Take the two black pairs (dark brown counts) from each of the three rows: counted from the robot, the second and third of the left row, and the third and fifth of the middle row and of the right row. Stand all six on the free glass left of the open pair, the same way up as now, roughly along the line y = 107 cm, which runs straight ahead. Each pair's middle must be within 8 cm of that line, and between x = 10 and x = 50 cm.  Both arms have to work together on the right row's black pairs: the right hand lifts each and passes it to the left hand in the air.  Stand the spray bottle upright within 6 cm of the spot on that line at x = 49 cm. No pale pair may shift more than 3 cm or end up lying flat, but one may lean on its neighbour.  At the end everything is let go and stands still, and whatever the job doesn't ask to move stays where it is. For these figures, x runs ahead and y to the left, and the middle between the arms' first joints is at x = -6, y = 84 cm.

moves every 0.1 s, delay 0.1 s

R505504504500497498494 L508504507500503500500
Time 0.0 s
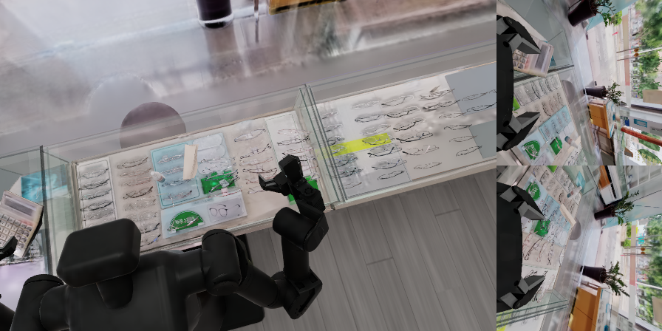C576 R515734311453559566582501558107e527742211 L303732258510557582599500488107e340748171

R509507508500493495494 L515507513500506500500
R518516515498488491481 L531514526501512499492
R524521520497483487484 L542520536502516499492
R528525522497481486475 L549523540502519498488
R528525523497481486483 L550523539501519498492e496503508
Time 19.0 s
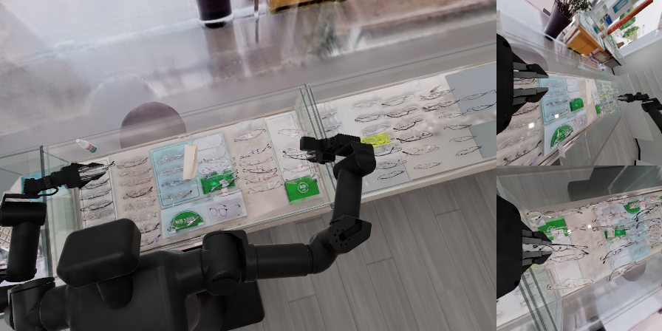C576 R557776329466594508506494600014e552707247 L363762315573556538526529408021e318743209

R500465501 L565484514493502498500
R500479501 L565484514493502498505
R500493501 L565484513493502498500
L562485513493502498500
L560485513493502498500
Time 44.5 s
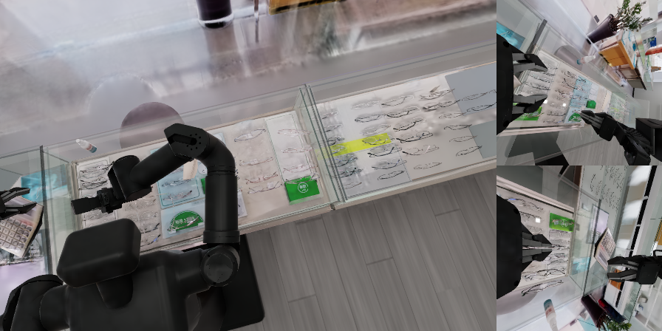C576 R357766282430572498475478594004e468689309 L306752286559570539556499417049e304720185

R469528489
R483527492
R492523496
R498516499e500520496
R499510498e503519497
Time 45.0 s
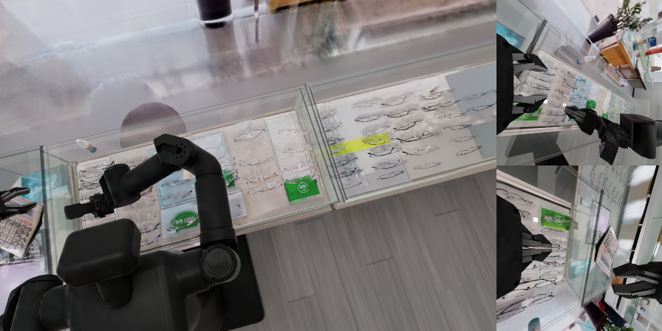C576 R347778279430572497474478594004e457701306 L306752286559570539556499417049e304720185

R499504498499500500514
R499502500499500500513
R500501502500500500510
Re503505499
Re502505499
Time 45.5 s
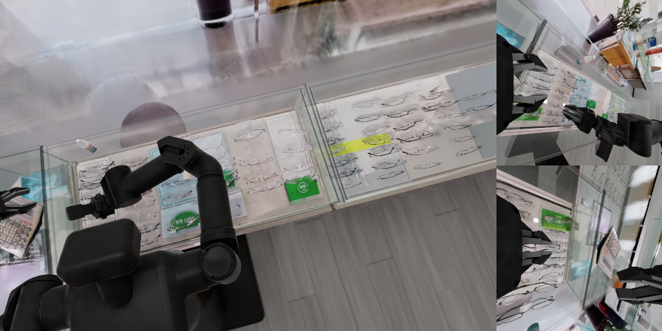C576 R346780278431572497474479594015e458705305 L306752286559570539556499417049e304720185

hold
hold
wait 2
R505494501
R510489501
R520478502
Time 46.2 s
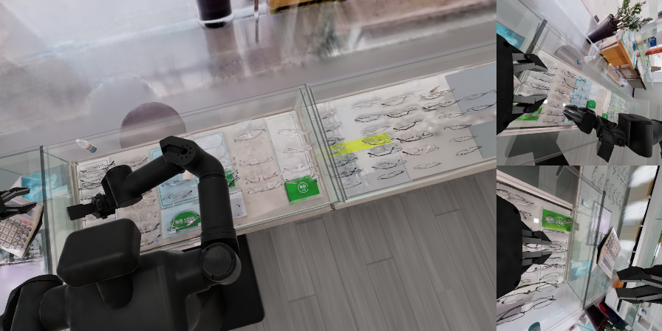C576 R348779278431572496474480594015e461706306 L306752286559570539556499417049e304720185

R528470502e531490509
R537471507e541490509
R543477509
R554488514500501499500
R560495517
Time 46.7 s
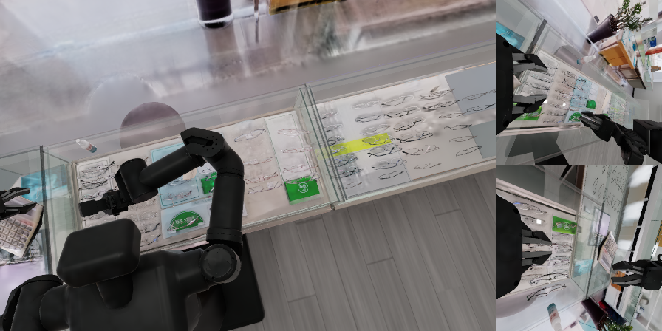C576 R366767281431572496474480594015e479700309 L306752286559570539556499417049e304720185

R563500518499501498500
R564500518
R564499519
R565500518500501498500
R564500518
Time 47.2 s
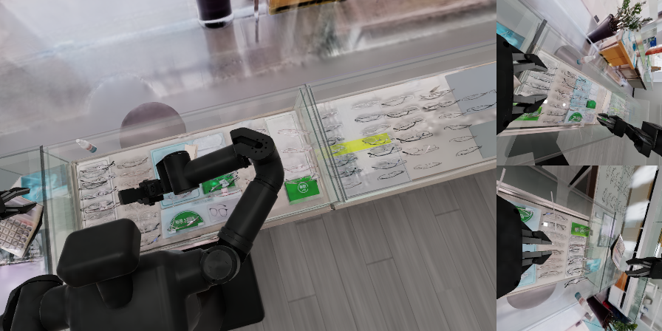C576 R398766289432573495473481595015e512694302 L306752286559570539556499417049e304720185

R563498518500502498500
R564499518499502498500
R563499518
R564500520499503499500
R564500519499503498500
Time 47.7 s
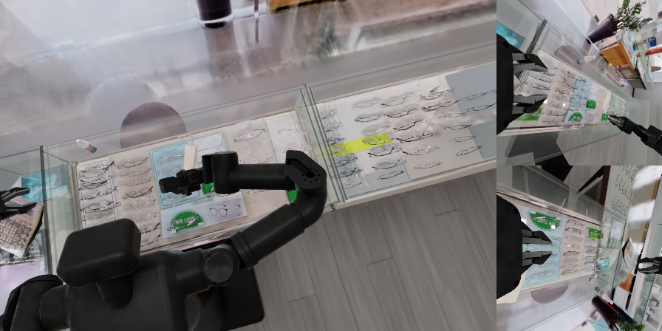C576 R430766297435575494472483595015e541691279 L306752286559570539556499417049e304720185

R564500520500503498500
R564500520
R564500520500502499500
R565501521499502498500
R562502520499503498500
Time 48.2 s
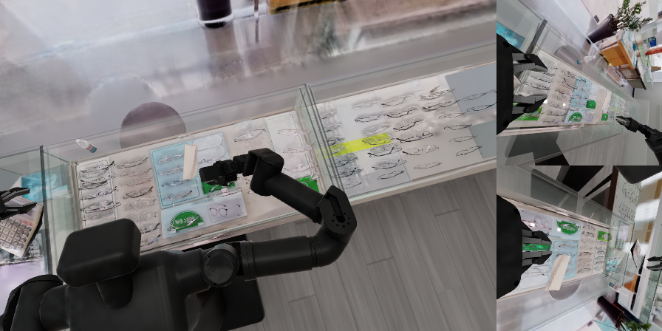C576 R462765305436577493472485595015e553692253 L306752286559570539556499417049e304720185

R560502519500503498500
R551505515
R542508514
R523507507
R509504502
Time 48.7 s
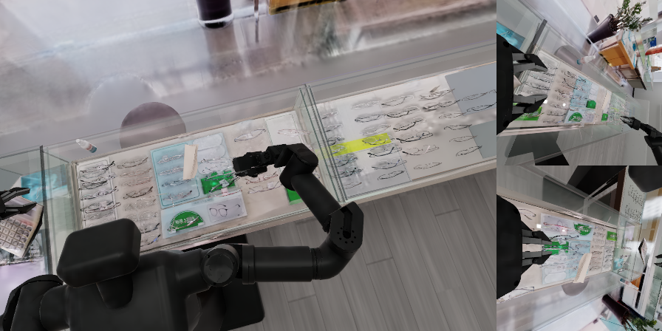C576 R486767313437578495474486596015e555693245 L306752286559570539556499417049e304720185

hold
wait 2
R495509500
R489518501
R485521499
R485520498
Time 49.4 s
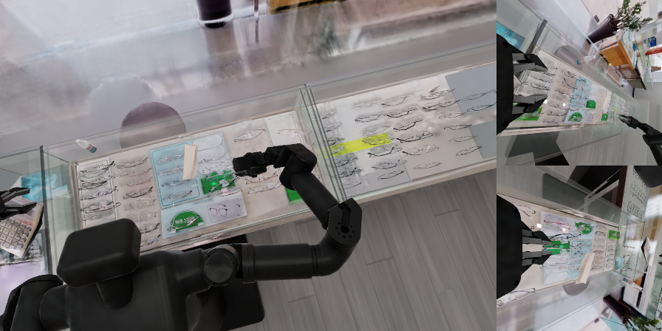C576 R484771314437578495475485596015e554693247 L306752286559570539556499417049e304720185

R487517497
R490514498
R492512498
R492511499
R496507499
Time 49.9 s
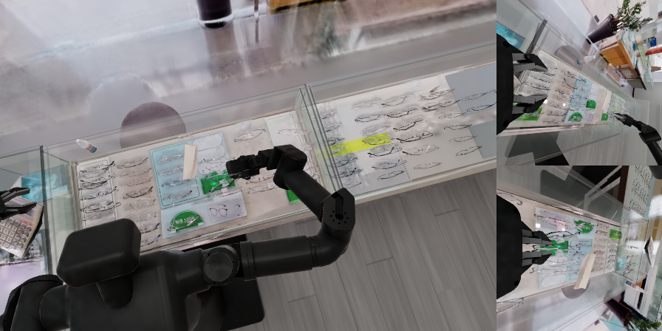C576 R479779313437578495475486596015e553693253 L306752286559570539556499417049e304720185

R499502499
hold
hold
R500501500500501500485
R500501500500501500485
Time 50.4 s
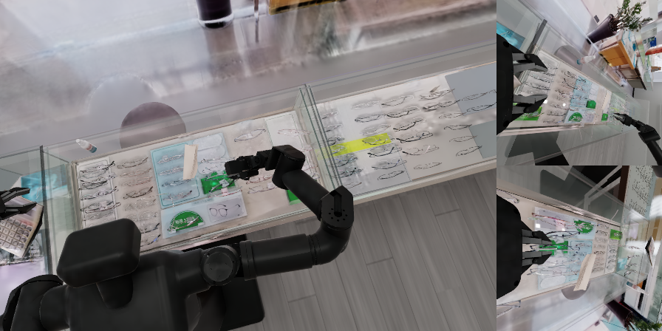C576 R478780313438578495475486596011e553693254 L306752286559570539556499417049e304720185

R499500500500500500493
hold
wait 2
R500495500
R500490500
R500479502
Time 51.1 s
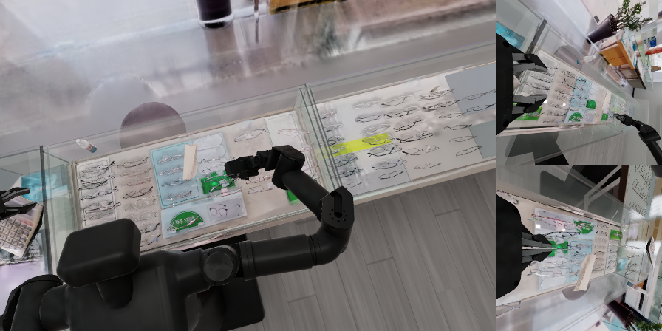C576 R478779312438578494475487596004e553693253 L306752286559570539556499417049e304720185

R499470502
R499465503
R499463503
R500477503
R500491503
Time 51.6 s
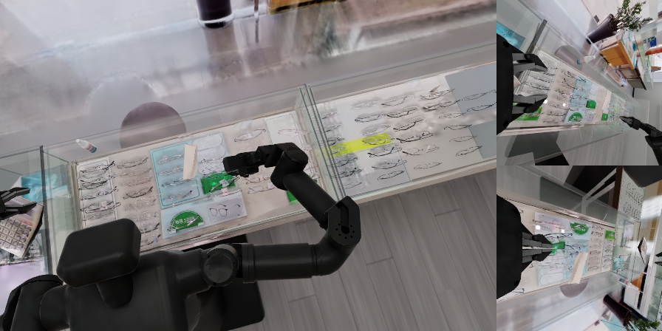C576 R478765312438578494475487596004e554692247 L306752286559570539556499417049e304720185

hold
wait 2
R489497496
R478496492
R457494483
R442494476
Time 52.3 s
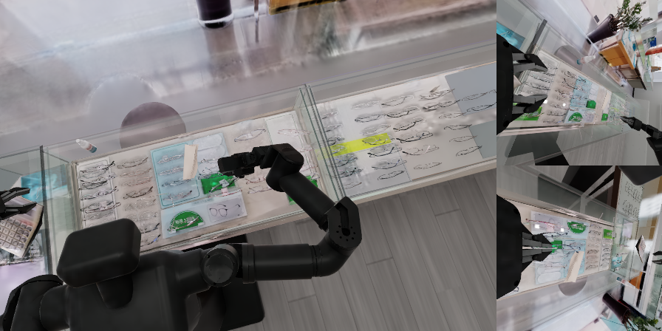C576 R472763311438578496476486596004e554692249 L306752286559570539556499417049e304720185

R434495471
R434498471
R434500471
R435500471500497500497
R435500471500497500497
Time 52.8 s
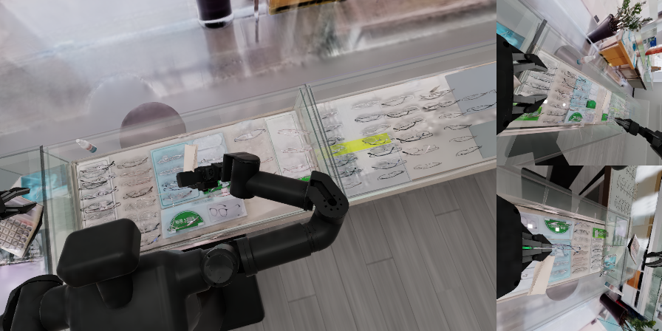C576 R440762298437578496477487596004e547691268 L306752286559570539556499417049e304720185

R435500471501497500497
R435501470501497500497
R435501471500497500497e427497559
R435501472e422500549
R435501473
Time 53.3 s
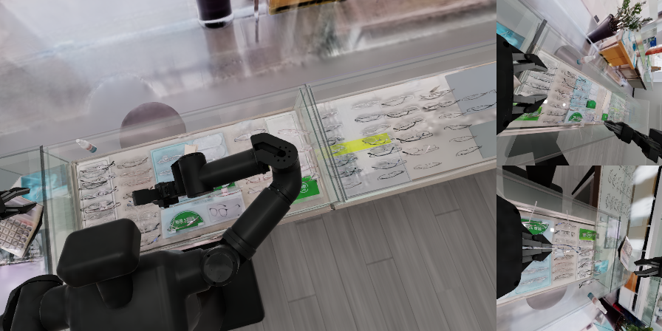C576 R407763284437578496476486596004e518689299 L306752286559570539556499417049e304720185

R434501472
R435502472
R444509477
R452516481
R462525486
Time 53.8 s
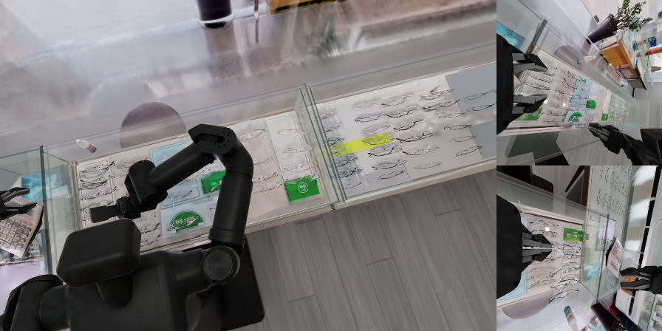C576 R377765273437578495475485596004e482694310 L306752286559570539556499417049e304720185

R469530489
R483529493
R492524495
R498516498e498517496
R499511498e501515497
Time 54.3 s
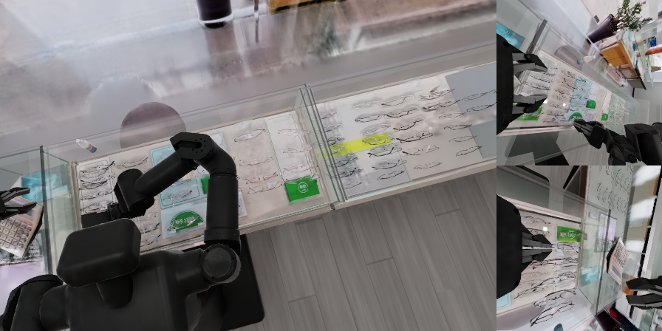C576 R366777270437578495475485596004e469702308 L306752286559570539556499417049e304720185

R499505499499500500514
R500503500500500500513
R500501501500500500510
hold
hold
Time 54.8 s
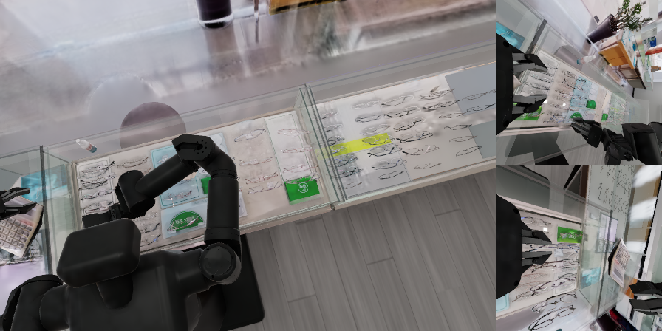C576 R366779269438578494474486596015e470705308 L306752286559570539556499417049e304720185

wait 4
R504494501
R509489501
R518476502
R525468503
R534471509
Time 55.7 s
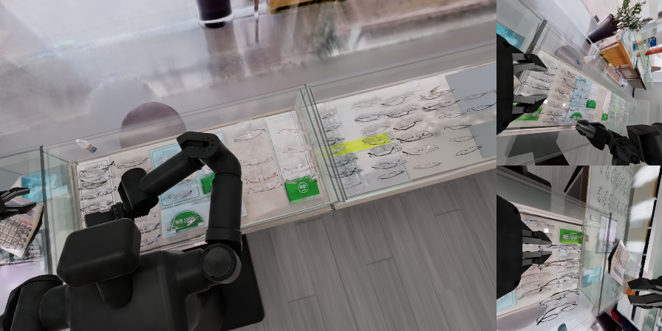C576 R372773269438578494474487596015e476702309 L306752286559570539556499417049e304720185

R542479513
R553490518499499499500
R559496520
R562500523499499499500
R561500521498499499500
